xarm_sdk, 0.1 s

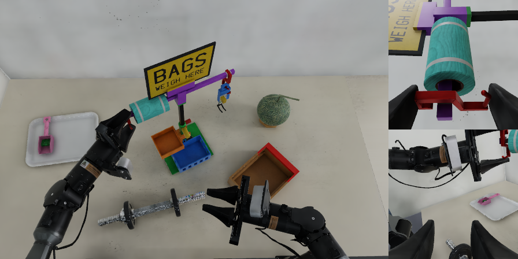R 148 -49 348, 28 96 -8, 92 -29 -26, 35. L 341 152 376, 84 -54 -3, -2 3 -100, 67. Camera -2 -7 1046, 43 -1 -90, -2 -100 0
right.set_servo_cartesian([148.1, -49.3, 347.9, -106.5, -74.1, -0.1])
right.set_gripper_position(284)
left.set_servo_cartesian([340.6, 151.8, 376.1, -91.8, 1.2, -122.9])
left.set_gripper_position(548)

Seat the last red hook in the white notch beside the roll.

right.set_servo_cartesian([148.1, -49.3, 347.9, -106.5, -74.1, -0.2])
right.set_gripper_position(292)
left.set_servo_cartesian([346.6, 155.0, 371.1, -93.0, 1.9, -122.8])
left.set_gripper_position(218)
